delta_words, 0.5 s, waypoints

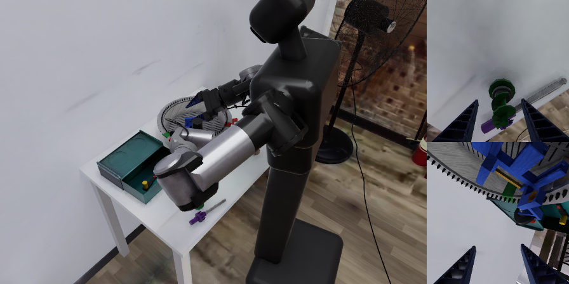R -91 835 1030, -83 56 4, 26 45 -85, 59. L -58 982 731, 0 100 2, 99 0 15, 59. Camera 1044, 0 70 72, 100 -1 0

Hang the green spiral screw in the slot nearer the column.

R tipaway 0 close 1 L right 5 down 4 near 11 tipnear 1 ccw 2
